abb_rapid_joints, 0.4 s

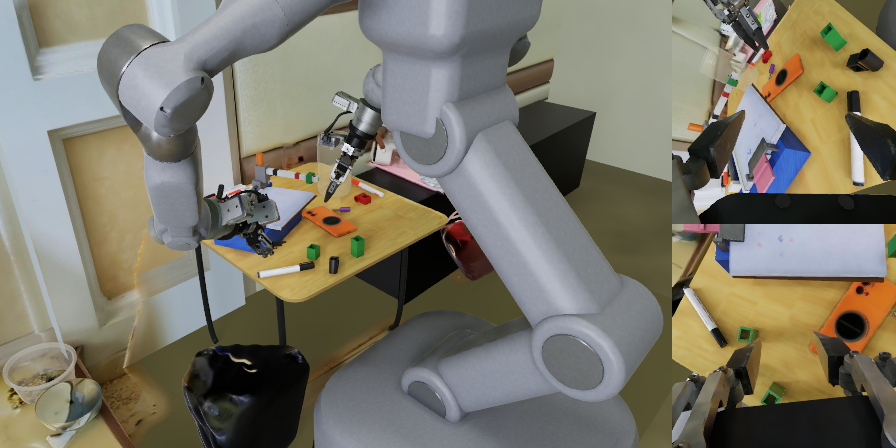R joints -34 49 -49 115 85 -35 54, 302 -10 136, 31 28 -91, 55 -83 -7, 51. L joints 50 -24 37 -85 42 -44 -19, 270 174 141, 21 -88 -43, -62 22 -76, 88. Camera -568 827 713, 62 -62 -48, -70 -71 0
T_ROB_R: MoveAbsJ [-33.7,49.2,-48.6,115.3,84.9,-35.3,53.6], vmax, fine, tool0;
T_ROB_R: g_MoveTo 50.9;
T_ROB_L: MoveAbsJ [49.7,-24.2,37.3,-84.9,42.3,-44.4,-18.8], vmax, fine, tool0;
T_ROB_L: g_MoveTo 88.1;

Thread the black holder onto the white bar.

T_ROB_R: MoveAbsJ [-30.7,54.8,-55.6,112.1,90.2,-34.8,55.9], vmax, fine, tool0;
T_ROB_R: g_MoveTo 59.0;
T_ROB_L: MoveAbsJ [46.5,-23.7,42.0,-84.8,46.2,-42.3,-23.4], vmax, fine, tool0;
T_ROB_L: g_MoveTo 88.2;
